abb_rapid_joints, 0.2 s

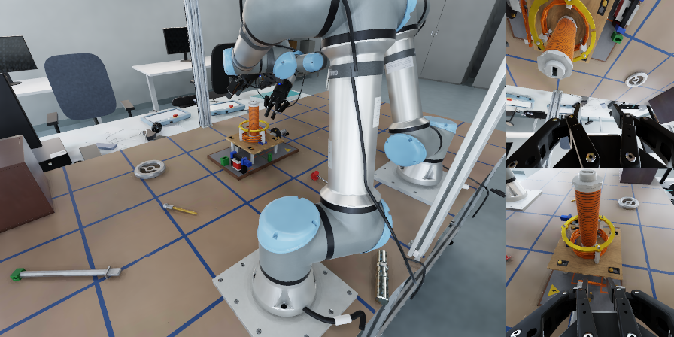R joints 85 -66 94 -107 -51 -111, 605 -129 151, -10 64 -76, 98 18 2, 34. L joints -117 -104 -98 -39 120 141, 603 77 289, 59 25 -76, -35 94 4, 58. Camera -235 641 579, 66 -52 -54, -63 -78 -1
T_ROB_R: MoveAbsJ [84.6,-66.0,93.6,-106.8,-51.3,-110.5], vmax, fine, tool0;
T_ROB_R: g_MoveTo 34.5;
T_ROB_L: MoveAbsJ [-116.5,-104.3,-97.6,-38.8,119.9,141.2], vmax, fine, tool0;
T_ROB_L: g_MoveTo 58.5;

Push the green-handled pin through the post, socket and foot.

T_ROB_R: g_MoveTo 33.8;
T_ROB_L: MoveAbsJ [-105.0,-108.2,-97.5,-38.9,113.1,147.1], vmax, fine, tool0;
T_ROB_L: g_MoveTo 59.0;
